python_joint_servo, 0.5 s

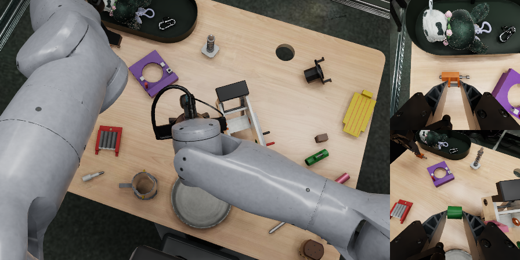R joints -48 -78 -1 -90 93 23 -62, 348 128 100, 45 23 -86, 46 -89 0, 27. L joints 22 -83 139 -39 155 18 -36, 490 406 28, 27 0 -96, -1 -100 0, 23. Camera 93 23 937, 27 9 -96, 33 -95 0
right.servo_j([-0.846, -1.365, -0.017, -1.565, 1.623, 0.404, -1.086])
right.gripper.move(0.027)
left.servo_j([0.391, -1.457, 2.425, -0.680, 2.711, 0.316, -0.635])
left.gripper.move(0.023)

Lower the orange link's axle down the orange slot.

right.servo_j([-0.894, -1.447, -0.062, -1.407, 1.559, 0.337, -1.014])
right.gripper.move(0.000)
left.gripper.move(0.000)
